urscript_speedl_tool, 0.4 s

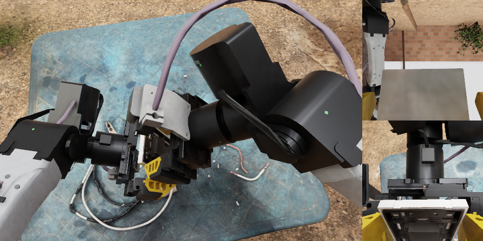R -41 375 147, -76 65 3, 4 1 100, 71. L -20 447 147, 96 28 -4, 4 1 100, 93. Camera 698, 0 90 44, 100 0 0

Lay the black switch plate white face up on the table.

speedl(in_tool([0.000, 0.000, -0.001, 0.00, 0.00, 0.00]), a=5) # right
rq_move(173) # right
speedl(in_tool([0.000, 0.003, 0.000, 0.00, 0.00, 0.02]), a=5) # left
rq_move(170) # left
